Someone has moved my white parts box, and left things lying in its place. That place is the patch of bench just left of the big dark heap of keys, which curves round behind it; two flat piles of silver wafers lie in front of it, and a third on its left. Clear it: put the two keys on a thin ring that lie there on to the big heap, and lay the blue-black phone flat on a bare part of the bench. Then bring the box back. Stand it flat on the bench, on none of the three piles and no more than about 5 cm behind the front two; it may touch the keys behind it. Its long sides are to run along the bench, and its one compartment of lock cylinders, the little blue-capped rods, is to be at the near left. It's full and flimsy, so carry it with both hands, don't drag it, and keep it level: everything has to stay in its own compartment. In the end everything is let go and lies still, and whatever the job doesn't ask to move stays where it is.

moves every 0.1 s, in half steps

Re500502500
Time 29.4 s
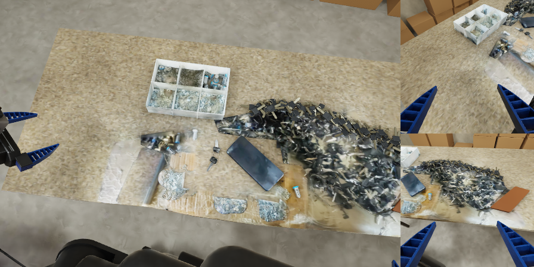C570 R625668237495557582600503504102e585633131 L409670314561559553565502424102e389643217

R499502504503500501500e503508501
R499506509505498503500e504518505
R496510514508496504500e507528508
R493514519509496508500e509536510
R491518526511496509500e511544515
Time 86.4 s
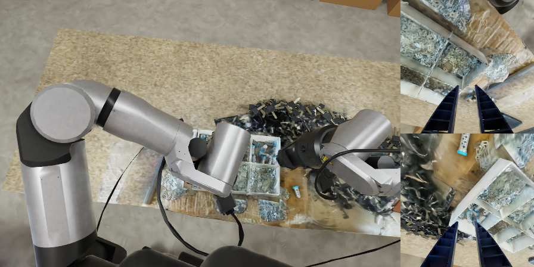C570 R563691307487597520415500447027e610606238 L507692293489598516416499446027e457598294

R492504521497484499500 L514498483497484499500
R490504520497484499500 L514500485497484499500
R487504519496480499500 L517500482497480497500
R484504524497478499500 L519500479496478495500
R489504518497486499500 L514500485497486497500
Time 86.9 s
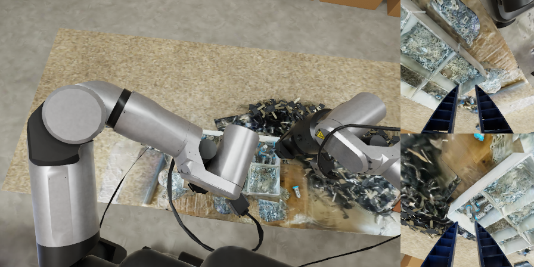C570 R561691312486598515426500433027e605609244 L511692289488599511427499432027e460599293

R486504517497486499500 L517502486497484497500
R483506518497478497500 L522502485497478497500
R479506521497476497500 L524502482496478495500
R486504515497486499500 L515500489499486496500
R485504513497486499500 L516502491499484496500
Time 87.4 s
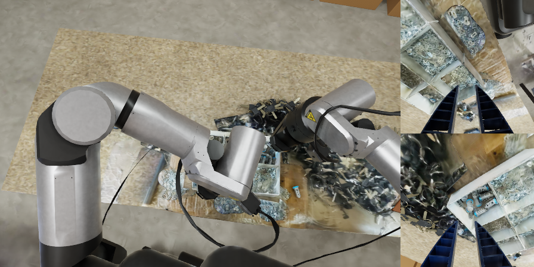C570 R557692317486598511438500421027e598612250 L515692285490599507440500420027e464599293

R481506514497478497500 L524502488497478497500
R474506517497476497500 L525504486496476495500
R483504512499486498500 L516502491499486496500
R484504509499486498500 L515502493499488496500
R484504509499482496500 L519504494499482496500
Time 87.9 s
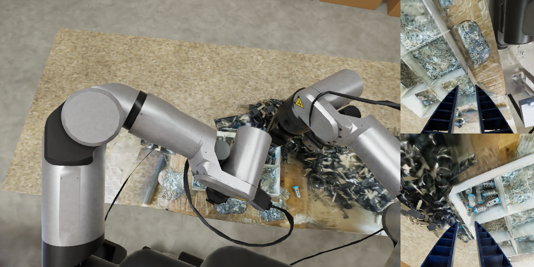C570 R553693320487599507453500411027e591614255 L520693283492600504455500411027e466599293

R478504511499482498500e464494518 L521504493497482497500
R480504510499482498500e465492515 L518504492497484497500
R488504510498484494500 L517504495499484496500
R485504505499486496500 L515504495499486496500
R487504504499488498500 L514504498499486498500
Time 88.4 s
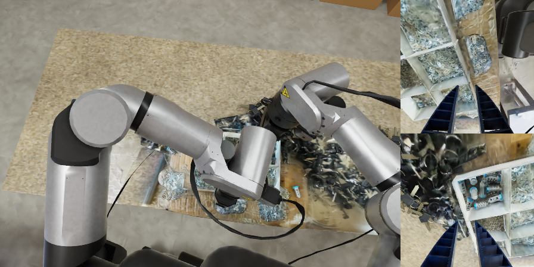C570 R549694322488599504468500405027e584614258 L524694281495600502469500405027e469600293

R489504504499488498500 L512504498499488498500
R489504504499490498500 L510504497499490498500e502514506
R489504504499490498500 L510504497499490498500e500516506
R490504503499492498500 L510504497499492496500
R490502503499494498500 L508502499499494498500
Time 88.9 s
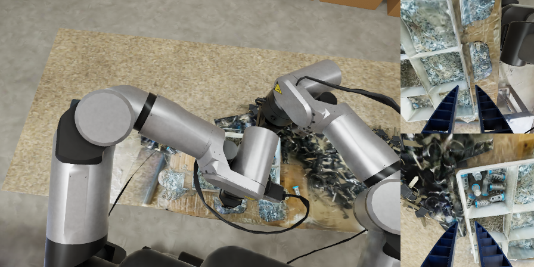C570 R546694322489599502476500403027e580615260 L526694281497600501478500402027e469602294

R492502502499492498500e484492503 L508502499499494498500
R492502502500492500500e486492502 L508502498499494498500
R497504503501494497500 L508502498499494498500
R494504502501494497500 L508502499499494498500
R492504502501492497500 L506504500499494498500
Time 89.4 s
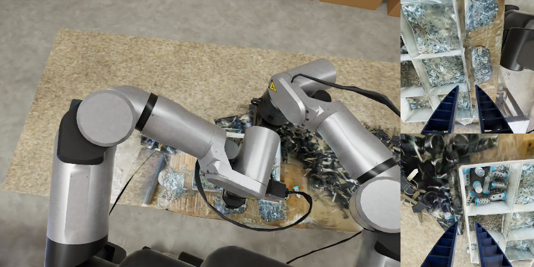C570 R544695323490599502482500402027e576615261 L528695281499600500484500401027e470602293

R495504504501494497500 L506504500500492500500
R494504502499494498500 L506504500500494500500
R496504499499492498500 L506502500499494498500
R494504500499494498500 L506502500499494498500
R494504502499494498500 L506504500499494498500
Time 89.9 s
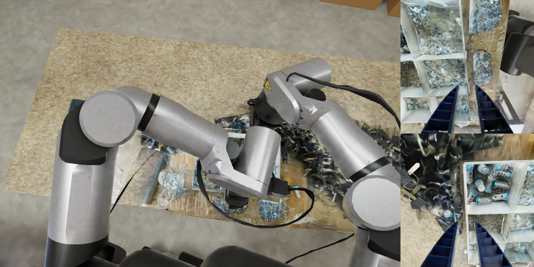C570 R543695323491600501488500401027e574615262 L530695281500600500490500401027e471602293

R494502502499494498500 L506504500499494498500
L504502501
hold
hold
hold
R500508500 L499508498
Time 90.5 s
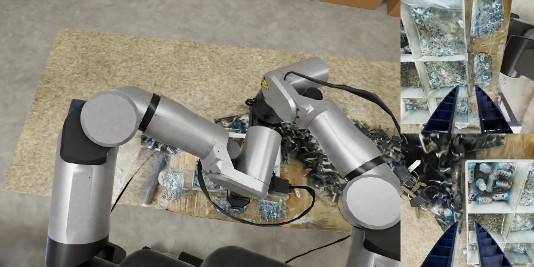C570 R542695323492600501490500401027e573616262 L530696281501600500492500400027e471603293

R499512498 L499512498
R497514499 L497514499
R499514498 L499514498
R500514500 L499512498
R500514500 L499510498
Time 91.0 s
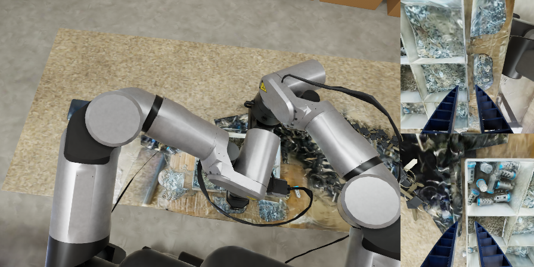C570 R542698323491600501490500400027e573617262 L530698281501600500492500400027e472604294

R500512500 L497508499
R502510499 L497508499
R502510499 L500508500e500514506
R500510500 L500508500e502516506
R500510500 L501508497
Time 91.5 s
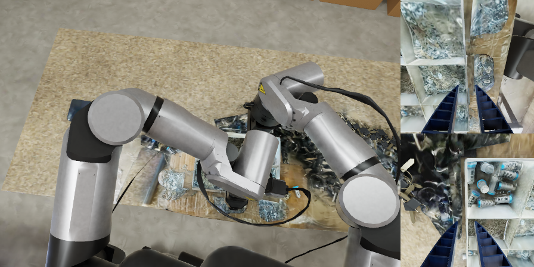C570 R542700323491600501490500400027e572618262 L530700281500600500492500400027e472606295

R500510500 L500506500
R502510499 L500506500
R502510499 L500508500
R499510498 L499508498
R499510498 L499508498
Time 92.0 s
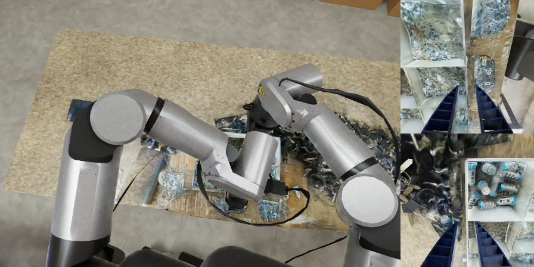C570 R542701323491600501490500400027e572619262 L530702281500600500492500400027e472607295

R499510498 L500508500
R500510500 L500508500
R500508500 L500504500
R500504500
hold
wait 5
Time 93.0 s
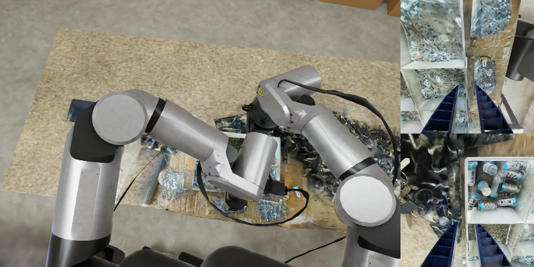C570 R542703323492600501490500400027e572620263 L530703281500600500492500400027e472608295

R502502499500500500473 L500500500500500500473
R502502499500500500473 L500500500500500500473
R502500499500500500487 L500500500500500500486
hold
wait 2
R502488499 L500488500
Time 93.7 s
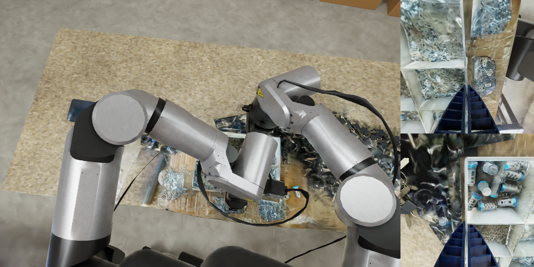C570 R542703323491600501490500400003e572619262 L530703281500600500492500400003e472607295

R500476500 L500476500
R501466502 L500468500
R501464504 L499466503
R501474504 L499476503
R501474504 L501478502
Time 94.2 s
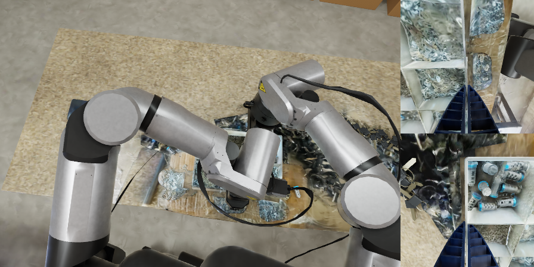C570 R542697322492600500490499400003e572617262 L530697280500600500492500400003e471605294

R501468502 L501472502
R501462504 L501466504
R501462504 L501466502
R501474504 L501476502
R501486504 L501488502
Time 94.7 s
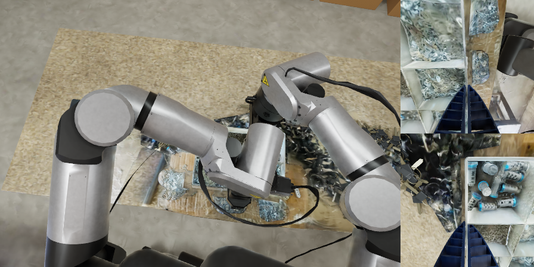C570 R542692322492600500490499400003e572614262 L530691280500600500492500400003e470602293

R499492504 L499496503
R499492504 L501496502
R499494503 L501496502
R499494503
R499494503
R501494502
R501494502
